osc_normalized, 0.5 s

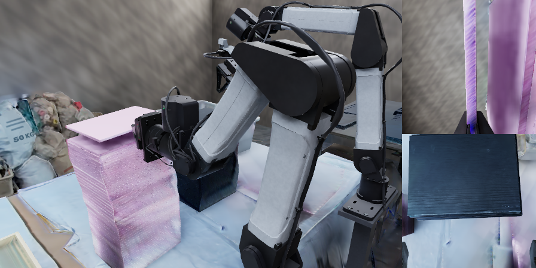R 436 -178 456, 57 -2 -82, -3 -100 0, 98. L 411 193 415, 99 -12 -2, -2 -4 -100, 6. Camera -188 589 655, 66 -67 -34, -71 -70 0

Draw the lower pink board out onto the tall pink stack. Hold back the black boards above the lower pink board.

[0.000, 0.000, 0.000, 0.000, 0.000, 0.000, -1.00, 0.009, 0.014, -0.039, -0.002, 0.031, 0.002, 1.00]
